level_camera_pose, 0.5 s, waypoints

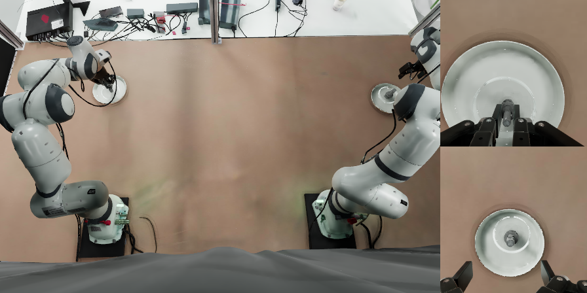R 913 1125 743, 0 100 0, 100 0 3, 87. L -609 1253 782, 1 100 0, 100 -1 3, 18. Camera 1309, 0 95 33, 100 1 0
R728781436500600500600500503087 L348813445501600500600499503018

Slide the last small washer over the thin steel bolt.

L347815445500600499600500502031
